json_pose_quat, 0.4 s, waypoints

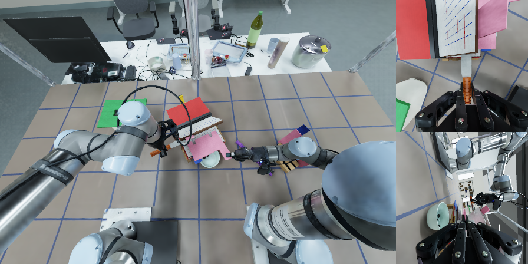R 354 -157 144, 0 100 -7, 16 7 98, 3. L 384 151 197, 0 0 -100, -91 -41 0, 21. Camera 181 -34 810, 42 3 -91, -2 -100 -5
{"right": {"position": [0.354, -0.157, 0.144], "rotation": [0.053, -0.059, -0.730, -0.679], "gripper": 0.003}, "left": {"position": [0.384, 0.151, 0.197], "rotation": [0.002, 0.841, -0.541, 0.001], "gripper": 0.021}}

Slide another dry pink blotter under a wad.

{"right": {"position": [0.363, -0.152, 0.126], "rotation": [0.025, -0.030, -0.720, -0.693], "gripper": 0.000}, "left": {"gripper": 0.000}}
